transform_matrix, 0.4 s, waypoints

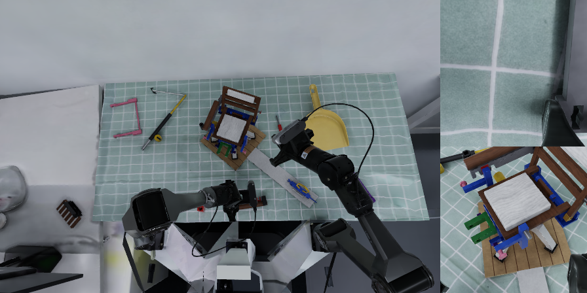R 266 -124 285, 57 50 -65, 64 -77 -4, 0. L 105 17 19, -2 1 -100, -100 -9 2, 26. Camera 0 -11 1062, 30 6 -95, 1 -100 -6
right matrix: 0.520 0.636 0.570 0.266 0.394 -0.771 0.501 -0.124 0.758 -0.036 -0.652 0.285; gripper: 0.000
left matrix: 0.091 -0.996 -0.023 0.105 -0.996 -0.092 0.011 0.017 -0.013 0.022 -1.000 0.019; gripper: 0.026

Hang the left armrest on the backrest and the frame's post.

right matrix: 0.822 0.380 0.423 0.197 0.073 -0.808 0.584 -0.076 0.564 -0.449 -0.693 0.264; gripper: 0.041
left matrix: 0.309 -0.948 0.071 0.153 -0.905 -0.317 -0.285 0.057 0.292 0.024 -0.956 0.151; gripper: 0.000
